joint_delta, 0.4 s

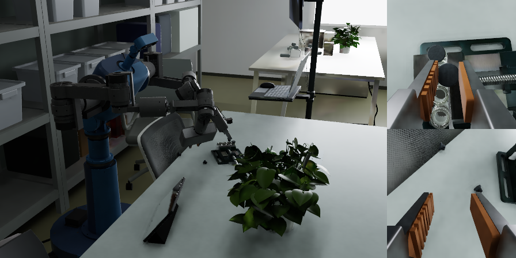R joints 36 90 -20 -43 -99 75, 427 -123 131, -37 62 -69, 79 61 11, 28. L joints -35 104 -56 -58 93 -95, 510 124 91, 48 23 -85, 44 -90 1, 16. Camera 988 -1676 805, -32 88 -34, 94 34 0

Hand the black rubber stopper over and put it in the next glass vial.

L499498500499506491497
